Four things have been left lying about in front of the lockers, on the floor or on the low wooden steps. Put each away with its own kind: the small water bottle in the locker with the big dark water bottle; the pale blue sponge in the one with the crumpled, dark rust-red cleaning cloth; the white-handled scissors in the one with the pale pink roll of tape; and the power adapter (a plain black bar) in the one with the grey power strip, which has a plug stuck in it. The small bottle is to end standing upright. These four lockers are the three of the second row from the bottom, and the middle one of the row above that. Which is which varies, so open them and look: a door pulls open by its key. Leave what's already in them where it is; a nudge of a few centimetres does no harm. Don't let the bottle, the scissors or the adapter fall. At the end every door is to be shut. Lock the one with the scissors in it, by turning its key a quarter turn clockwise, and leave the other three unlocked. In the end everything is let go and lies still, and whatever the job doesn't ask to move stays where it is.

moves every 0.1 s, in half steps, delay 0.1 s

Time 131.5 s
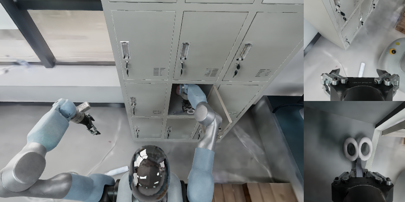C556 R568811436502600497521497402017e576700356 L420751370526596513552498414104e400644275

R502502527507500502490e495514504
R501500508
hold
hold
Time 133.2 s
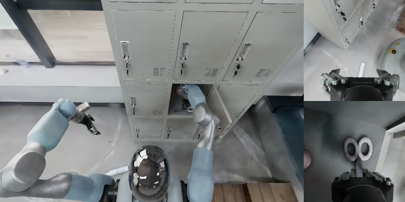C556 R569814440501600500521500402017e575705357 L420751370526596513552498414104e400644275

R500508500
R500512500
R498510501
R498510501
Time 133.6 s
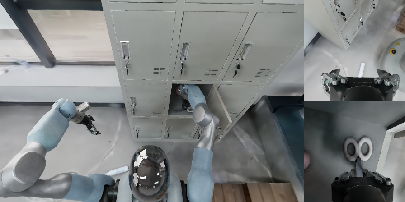C556 R569815440501600500521500402017e575705357 L420751370526596513552498414104e400644275

R500500500
R500500500
hold
hold
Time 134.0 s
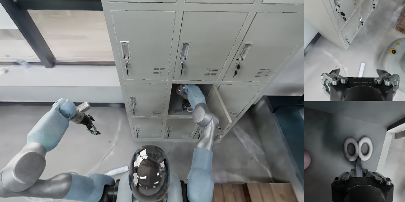C556 R569814440501600501521500402017e575706357 L420751370526596513552498414104e400644275

hold
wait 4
R500500500500500500527
R500500500500500500527
R500500500500500500523
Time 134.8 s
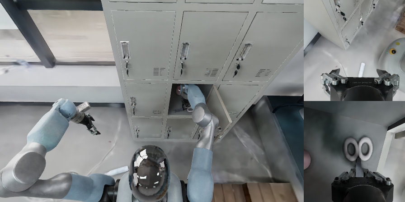C556 R569815440501600500521500402037e575706357 L420751370526596513552498414104e400644275

R500500500500500500507
hold
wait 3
R500486500
R500470500
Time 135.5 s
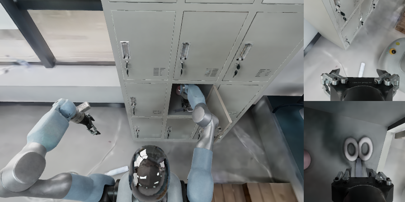C556 R569814440501600500521500402043e576704357 L420751370526596513552498414104e400644275

R497470491506502500500
R498482480510502499500
R494492464509500497500
R491496473
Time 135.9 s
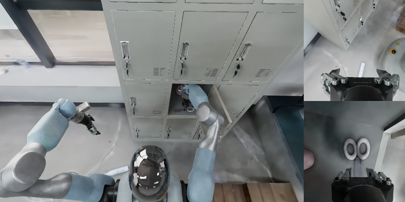C556 R569810438503600507519506402043e581695353 L420751370526596513552498414104e400644275

R492484463508502497500
R493470454518504496500
R493440435520504498500
R490422425518504498500
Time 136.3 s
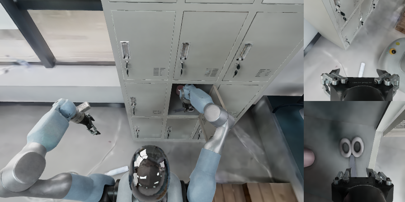C556 R568803430506598518516517403043e589683345 L420751370526596513552498414104e400644275

R496404438515504499500
R499398446511504501500
R507392458511506503500
R508392460511506503500e545452420
